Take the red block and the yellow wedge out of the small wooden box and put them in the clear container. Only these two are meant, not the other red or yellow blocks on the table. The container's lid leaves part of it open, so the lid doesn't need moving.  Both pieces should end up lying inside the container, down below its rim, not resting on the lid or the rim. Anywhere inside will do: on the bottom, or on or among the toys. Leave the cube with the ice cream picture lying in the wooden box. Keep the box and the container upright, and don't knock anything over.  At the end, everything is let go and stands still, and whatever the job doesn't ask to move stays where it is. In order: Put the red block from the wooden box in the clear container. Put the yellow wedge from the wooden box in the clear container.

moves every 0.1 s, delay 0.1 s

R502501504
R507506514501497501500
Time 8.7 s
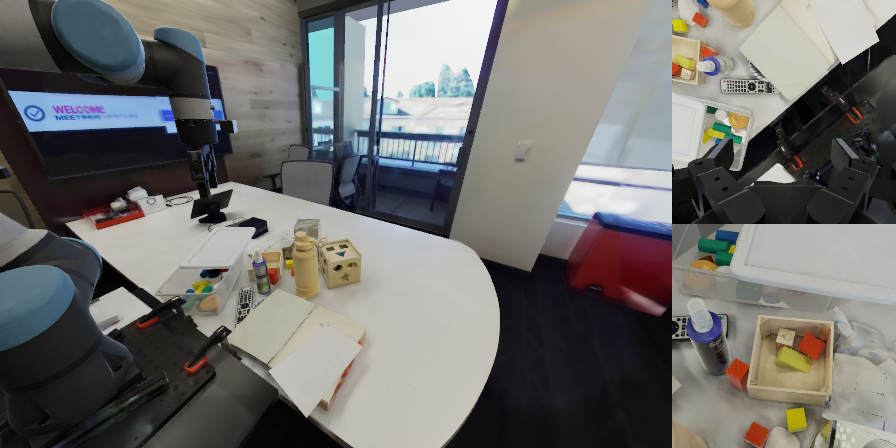C526 R427543384498600497528498404085

R514514529503493502500
R521524548505488504500
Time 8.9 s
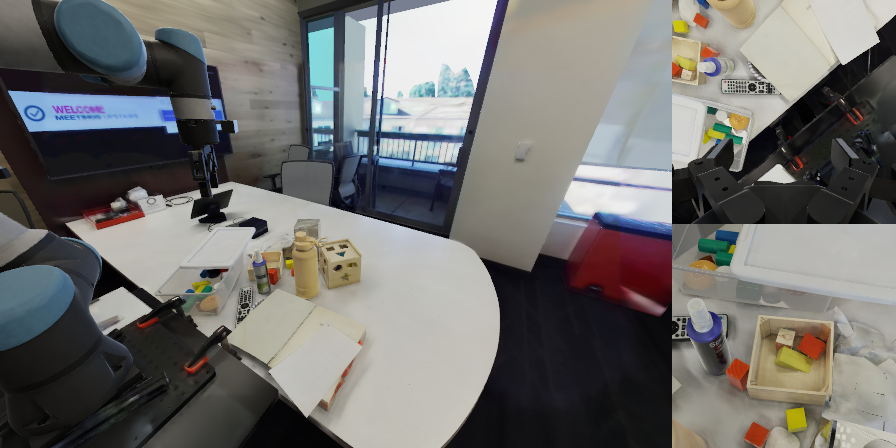C526 R427543385498600497529498404085

R527537568507483505500
R530551587509478507500
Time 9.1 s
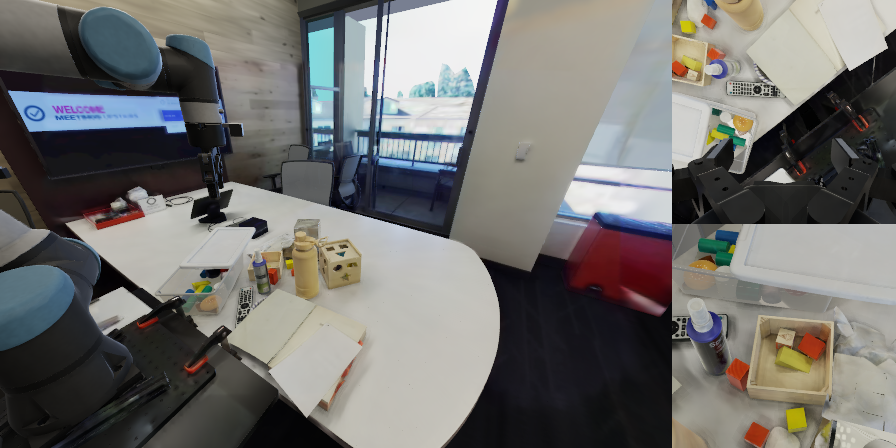C526 R430546391496600500534501406085

R530566602511474508500
R522556583509479506500
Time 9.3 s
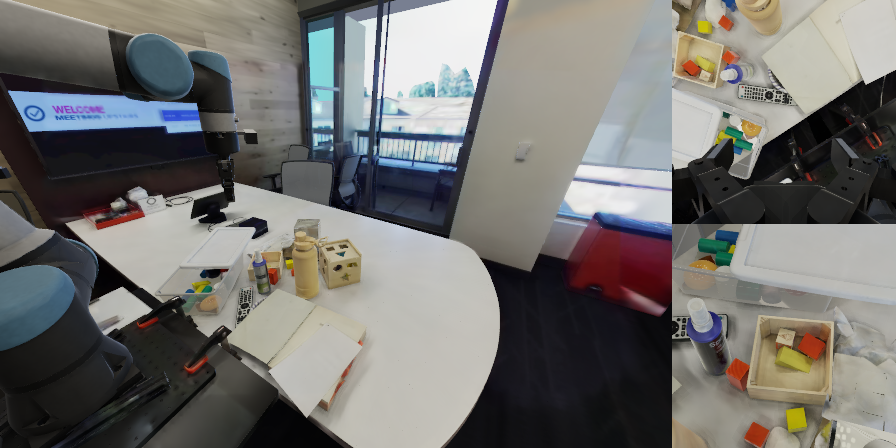C526 R435552402493600503543506410085

R518568590510477507500
R512581596511475507500
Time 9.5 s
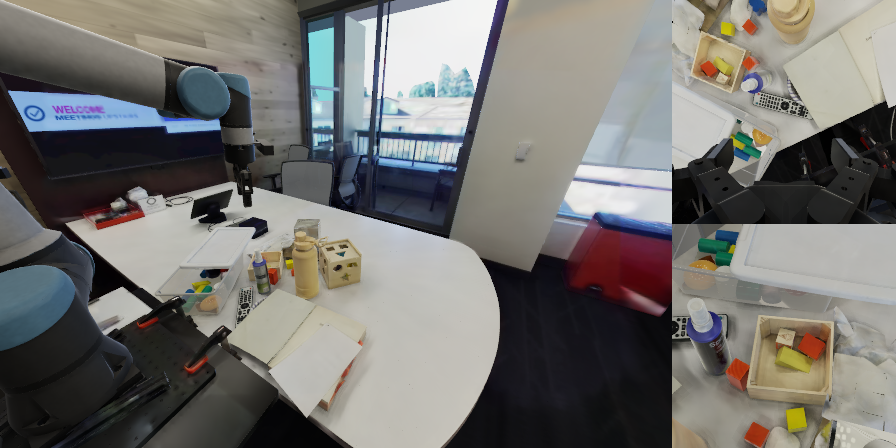C526 R437558411491599506550509414085

R507568577509480506500
R501583585511478506500
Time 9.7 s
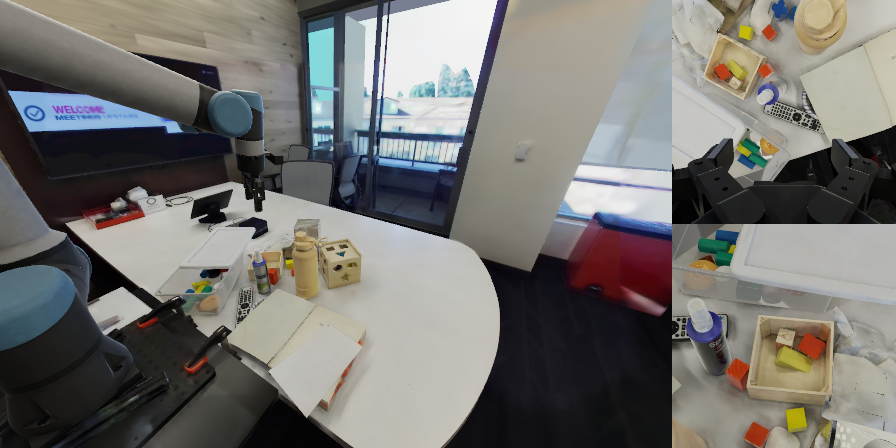C526 R439566421488599509557514419085

R492596587512476507500
R491579569510480506500
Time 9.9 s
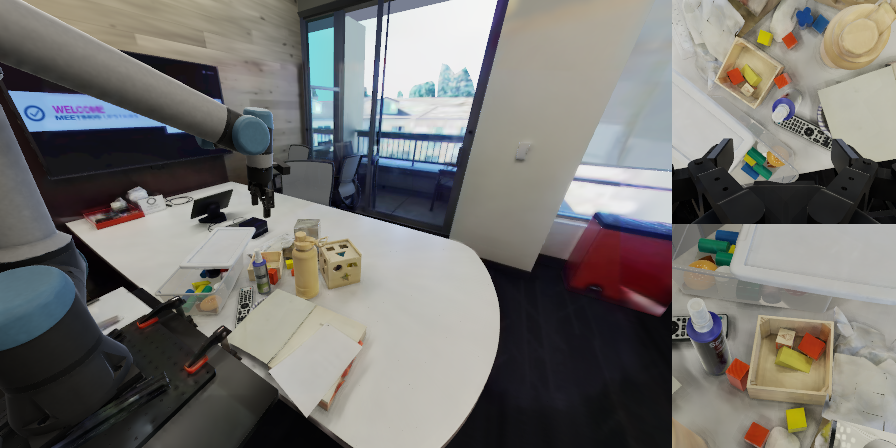C526 R440575431484598512564519425085

R483592572511478506500
R475600570511477506500
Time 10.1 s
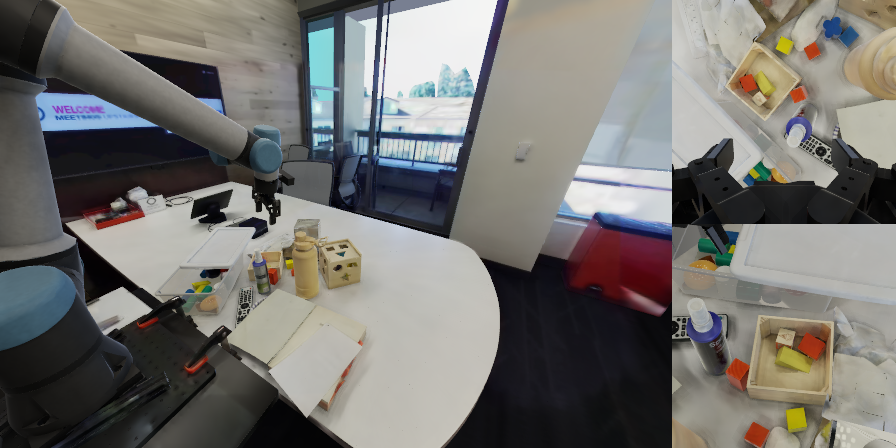C526 R439588443480597515571525434085

R468609569512476507500
R472588553509481505500
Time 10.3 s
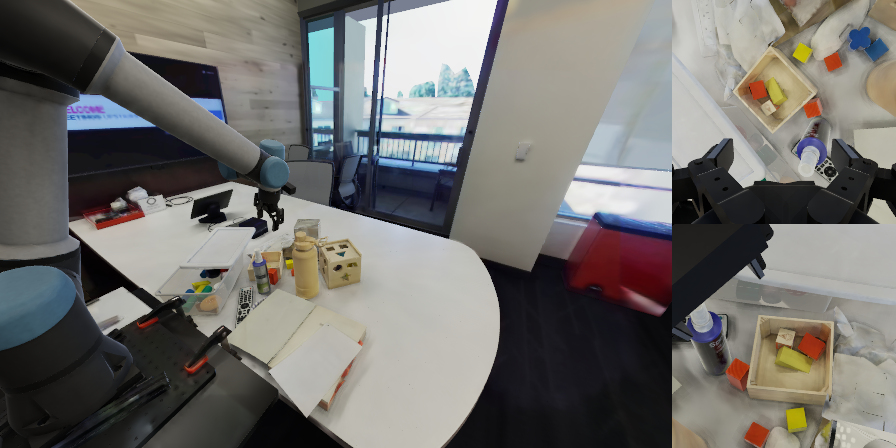C526 R436600451476595518576530443085

R468587546509482505500
R467580538508484505500
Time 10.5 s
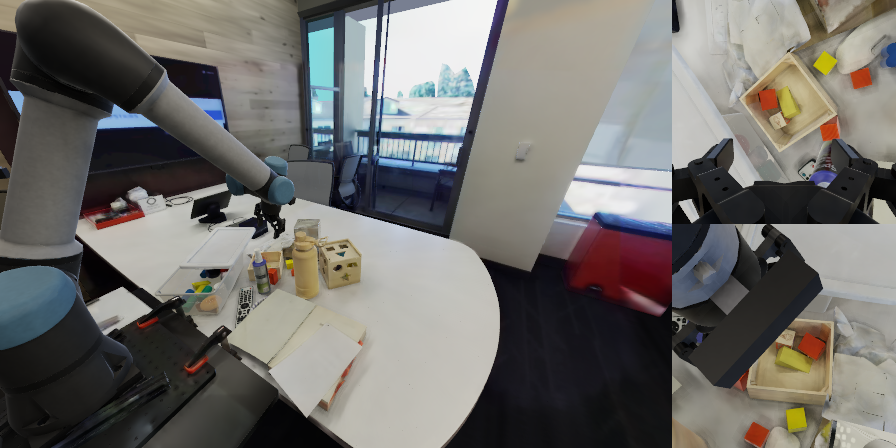C526 R433611458472594520580534451085

R468573531508486504500
R473559523506488504500
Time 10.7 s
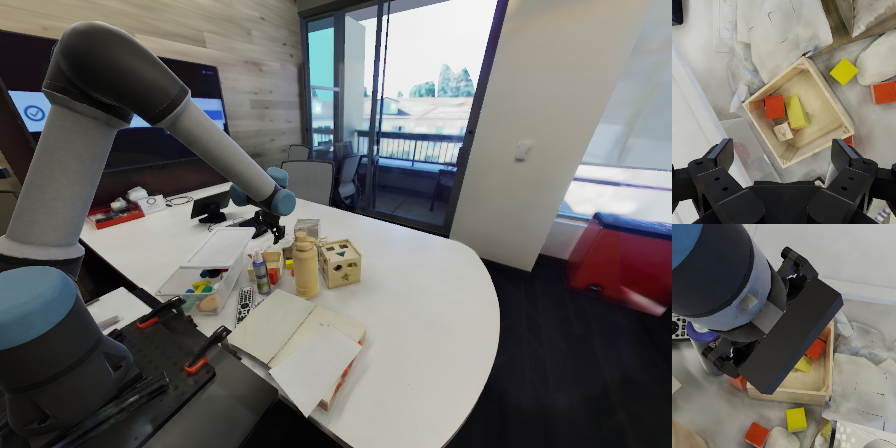C526 R429621463469593521582537457085

R481540515504492502500
R488524508502495502500
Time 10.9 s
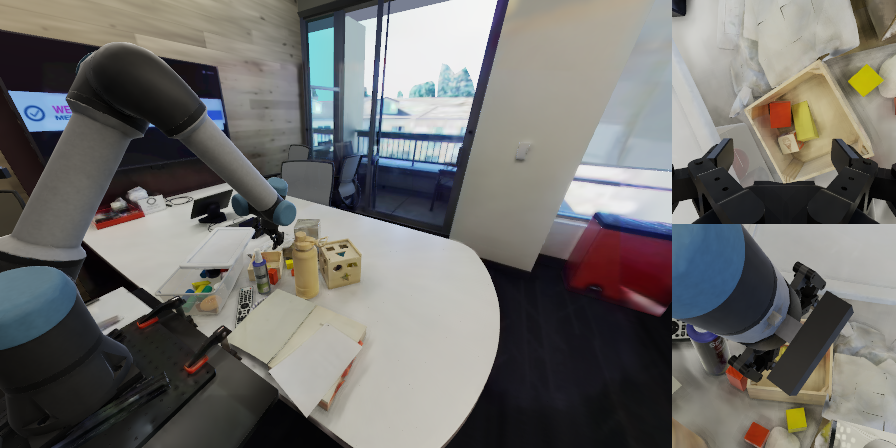C526 R426627465467592522584539462085

R493513504
R495507501
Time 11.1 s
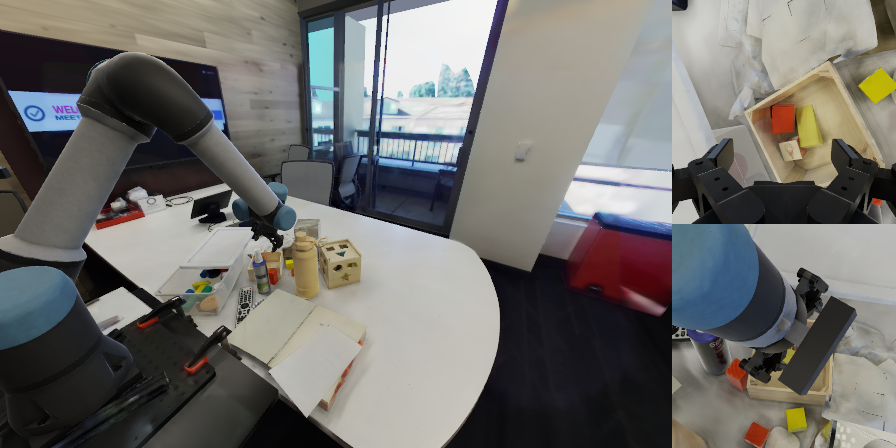C526 R425630466466592522584540464085

R497504500
R497503500
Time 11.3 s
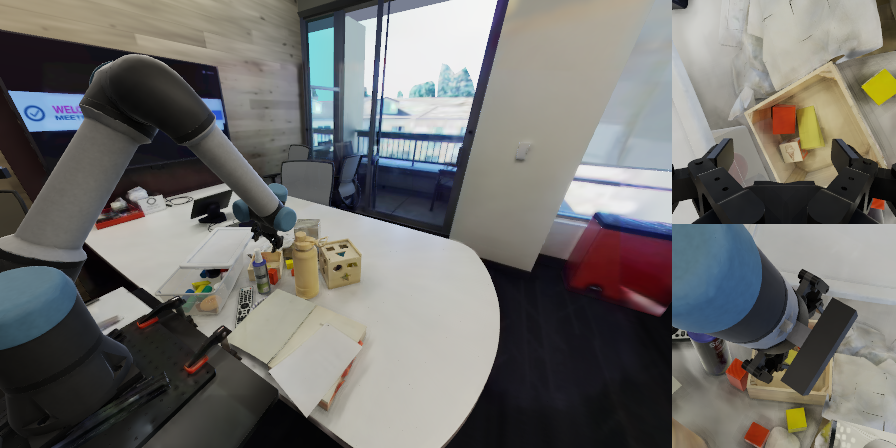C526 R425630466466591522584540464085

R498502500
R499502500
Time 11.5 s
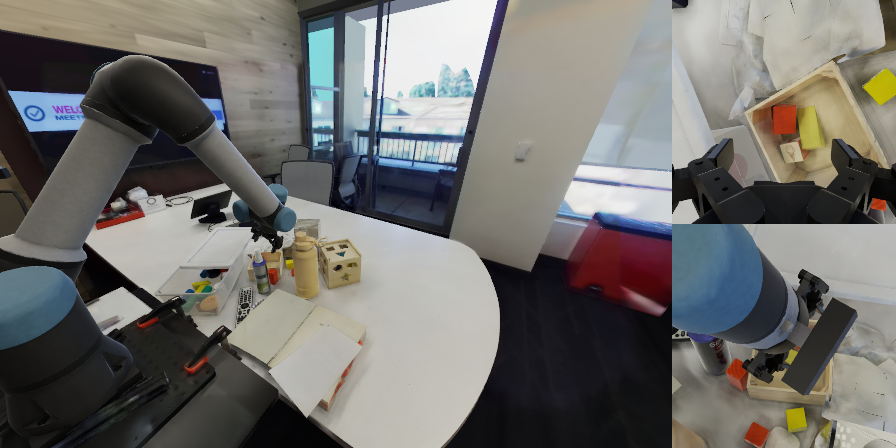C526 R425630466466591522584540464085

hold
hold
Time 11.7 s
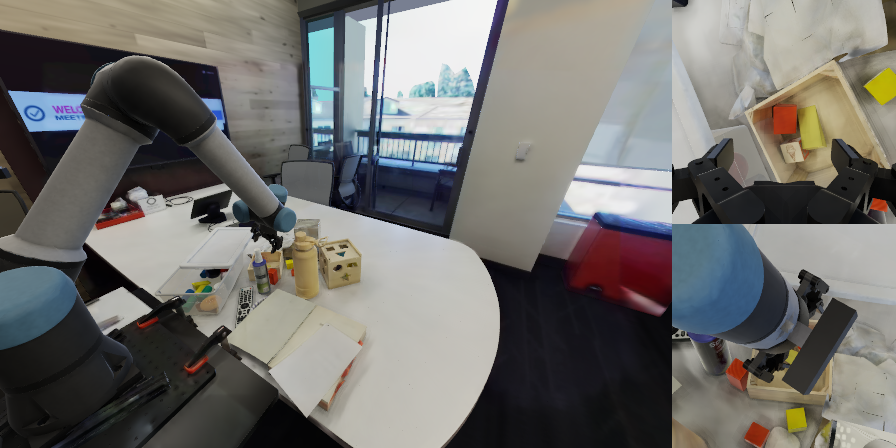C526 R425631466466591522584540464085

hold
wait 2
R499505501500500499460
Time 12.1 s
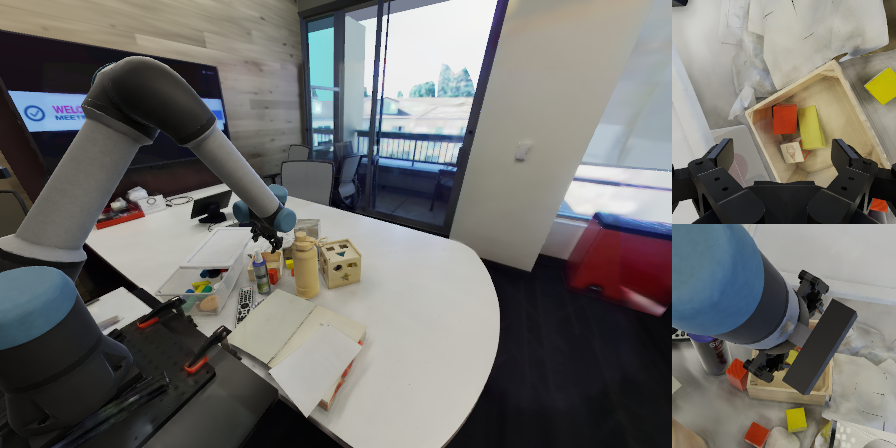C526 R424631466465591522584540464085

R497510503500500499460
R495516505500500499460
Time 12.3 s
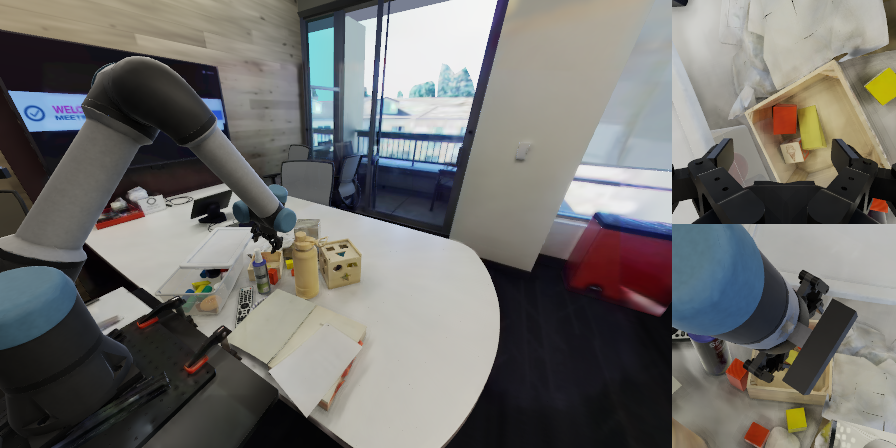C526 R424631467466591522584540464085

R494519506
R494520506500499499462
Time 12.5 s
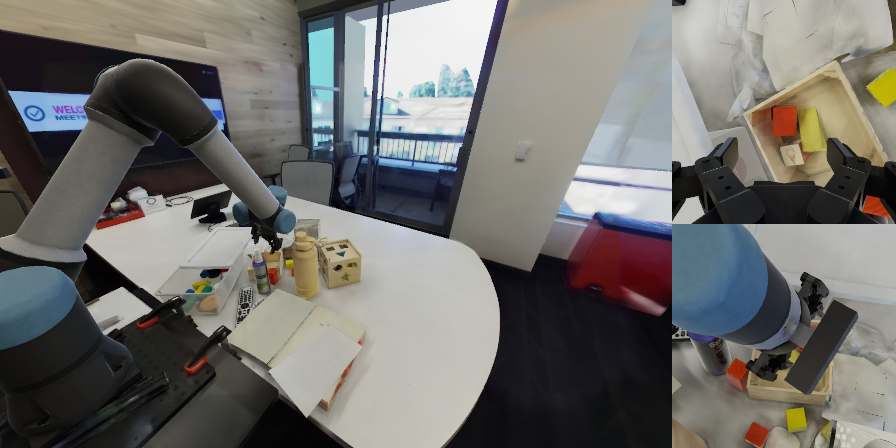C526 R424633467466591522584540464062

R494521506500499499478
R494521506500500499493
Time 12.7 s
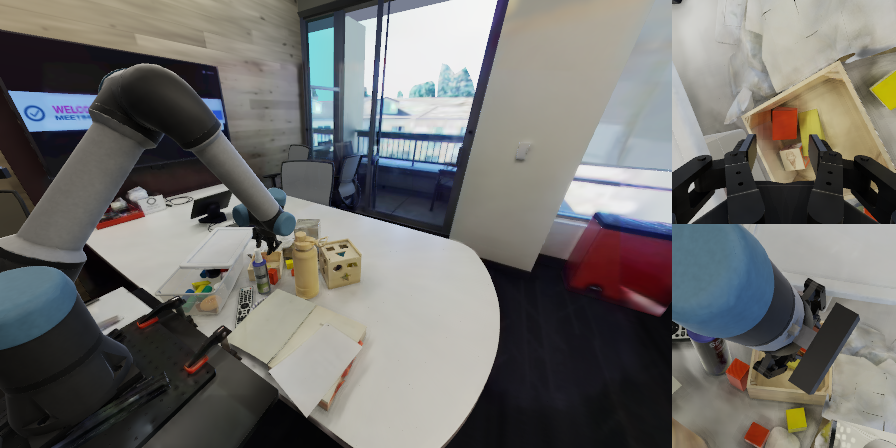C526 R423636468466592522585540465045

R494521505499500499494
R494520505
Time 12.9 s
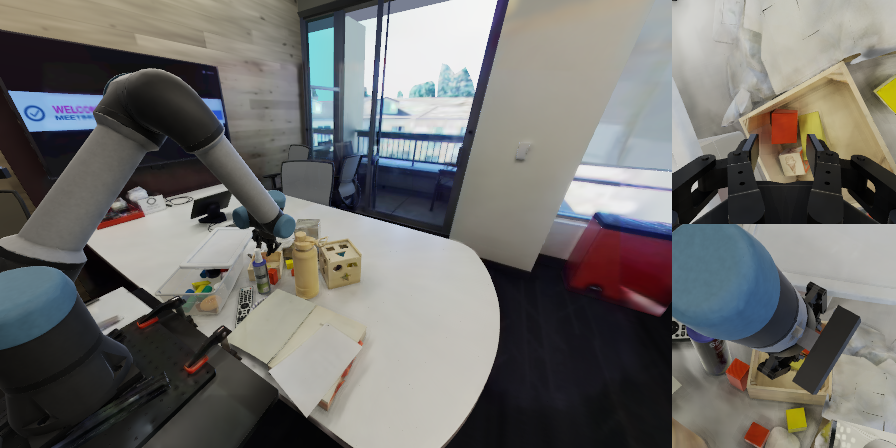C526 R422638469466592522585540465041

R494518504
R495516504
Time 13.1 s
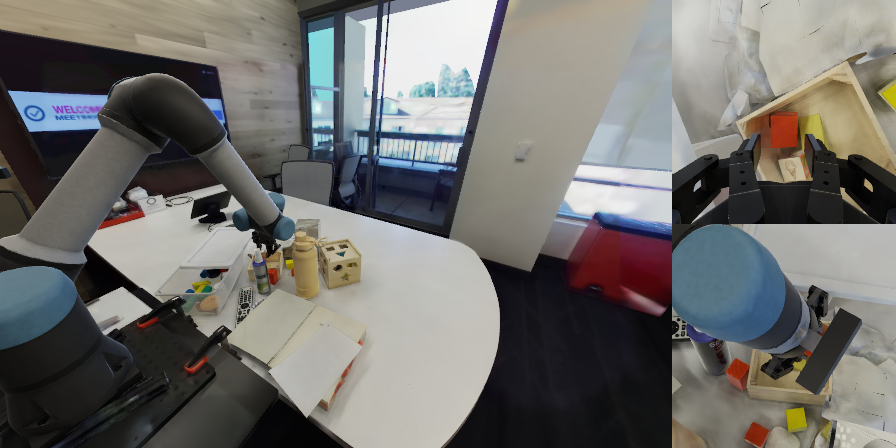C526 R421641469467592521585539465039

R495515503
R495514503
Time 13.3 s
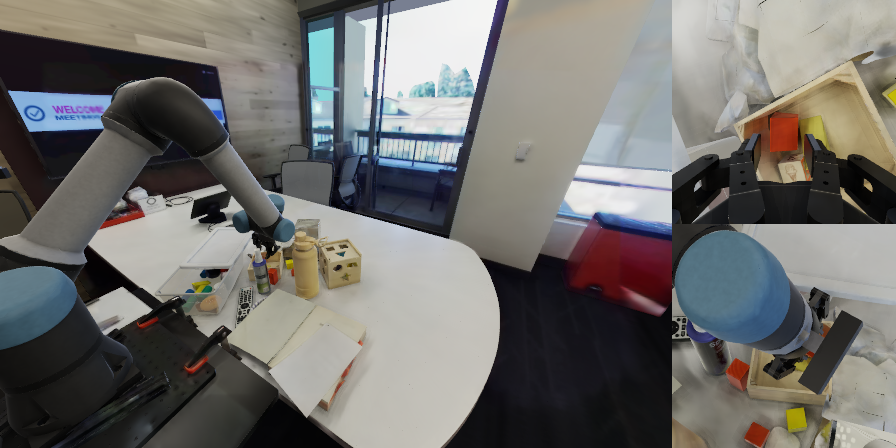C526 R421642470467592521585539465039

R496513502
R496512502
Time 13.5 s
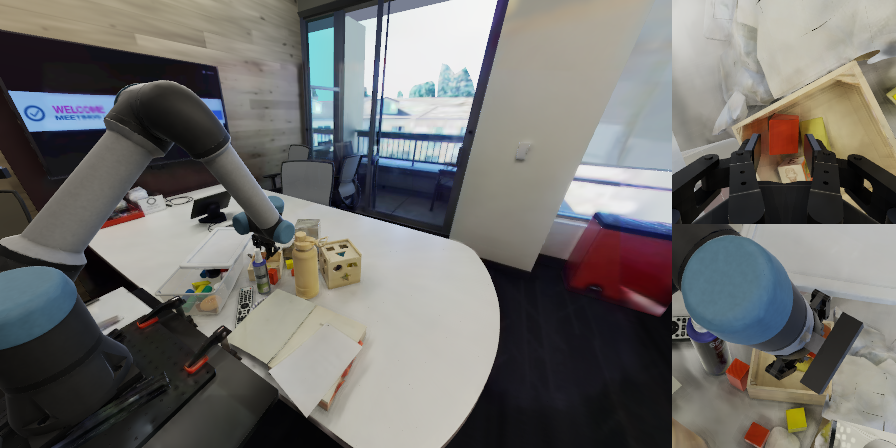C526 R420644470467592521585539465039

R497510502
R497508502
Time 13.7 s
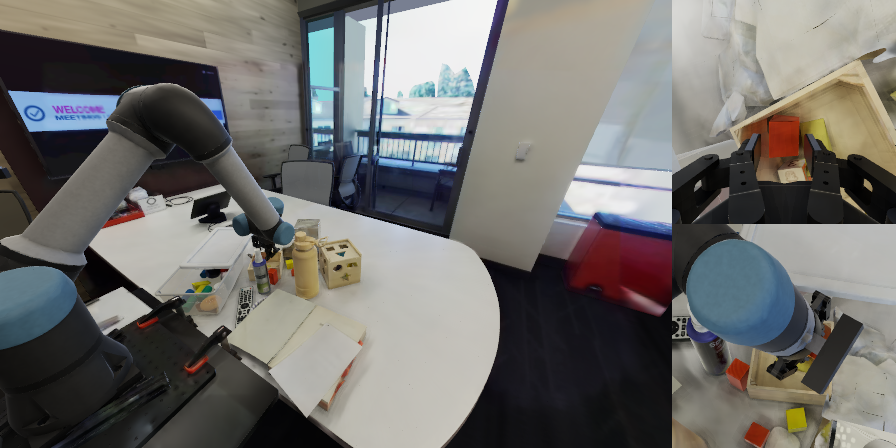C526 R420645470467592521585539465039

R498507501
R498507501
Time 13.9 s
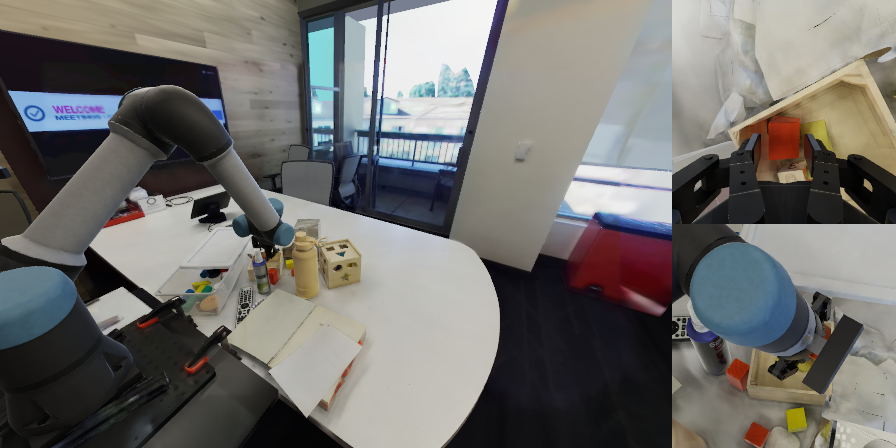C526 R419646471467592521585539465039

R499507501
R499507501
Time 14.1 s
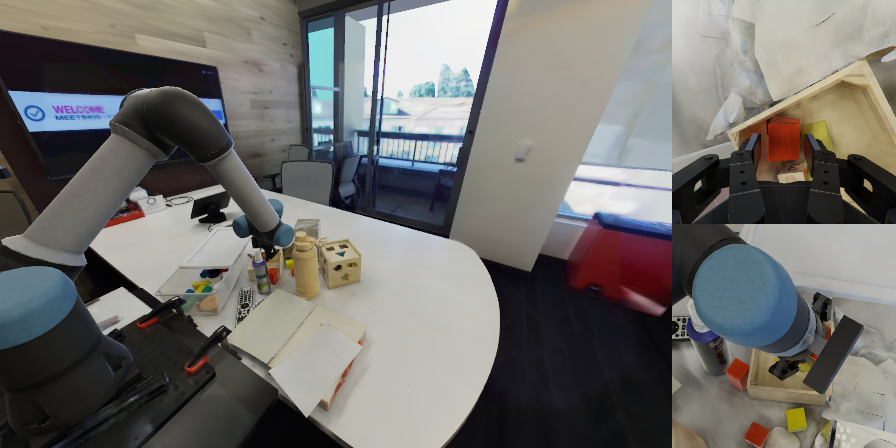C526 R419647471467592521585539465039

R499507501
R499506501
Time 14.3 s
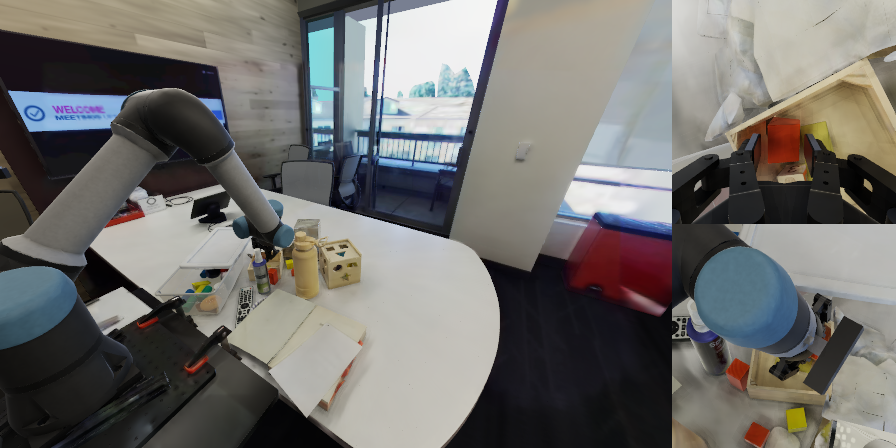C526 R419648471467592521585539465039

R499505500
R499505500
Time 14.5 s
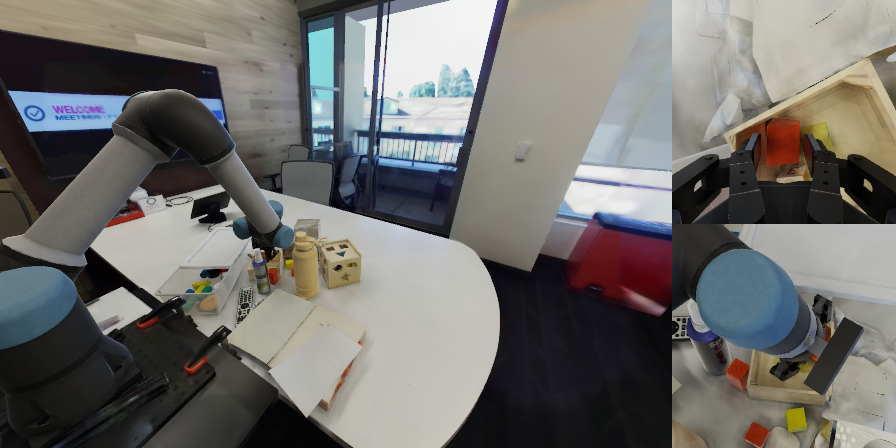C526 R419648471467592521585539465039

R499505500
R500504500
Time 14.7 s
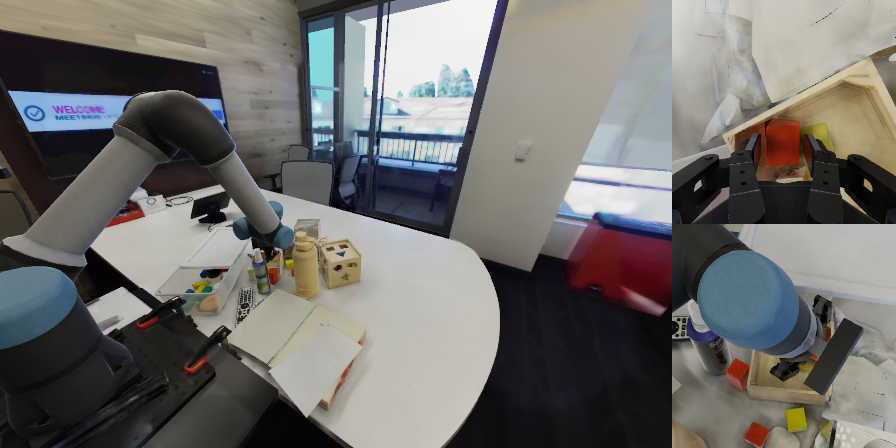C526 R419649471467592521585539465039

R500504500
R500504500
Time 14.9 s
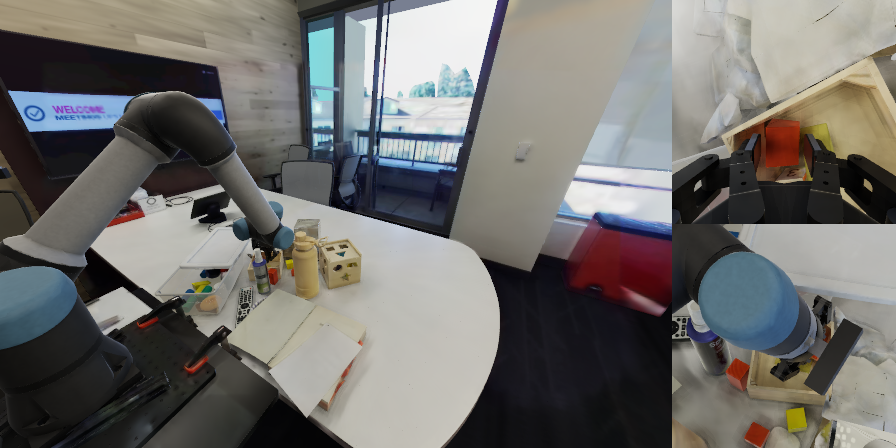C526 R419649471467592521585539465039

R500504500
R500504500
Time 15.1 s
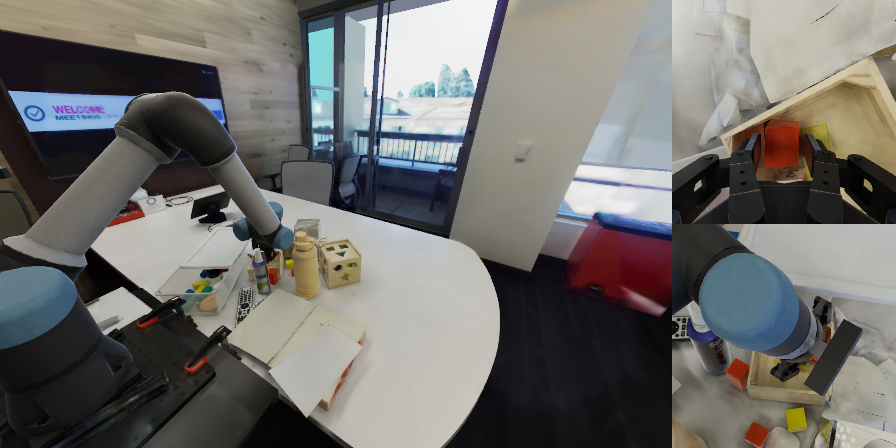C526 R419650471467592521585539465039

R499504500
R499504500
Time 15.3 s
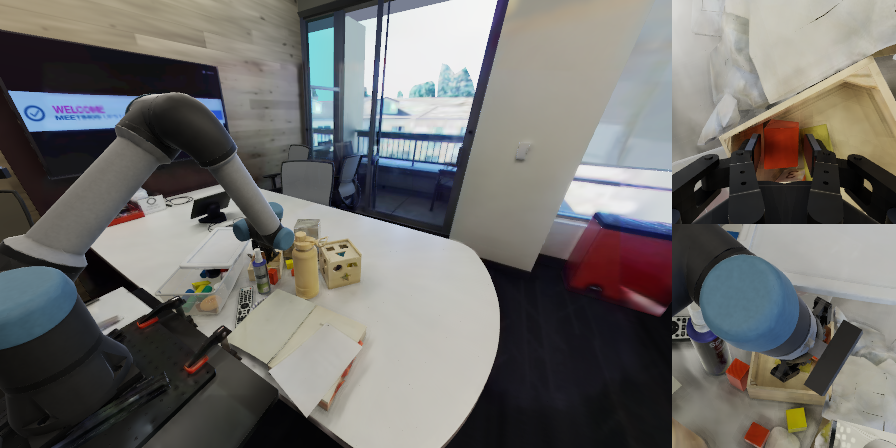C526 R419650471467592521585539465039

R499504501
R500504500
